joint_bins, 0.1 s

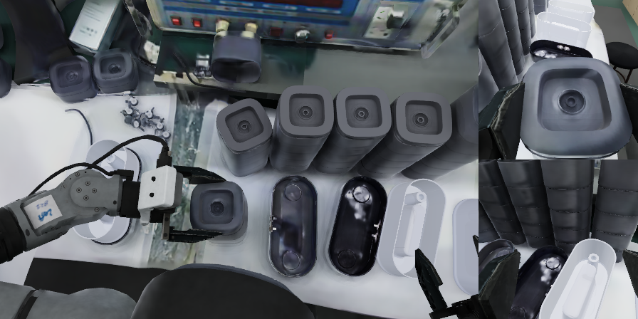R joints 16 -15 -70 -40 23 48 80, 166 -273 178, 88 39 -28, 39 -92 -6, 80. L joints -29 107 -54 -40 -68 -18 -32, 170 53 176, 13 -95 -30, -98 -16 9, 71. Camera 105 10 708, 25 4 -97, 18 -98 0

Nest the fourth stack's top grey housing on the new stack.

128 128 128 128 128 128 128 255 127 130 129 124 133 132 133 192
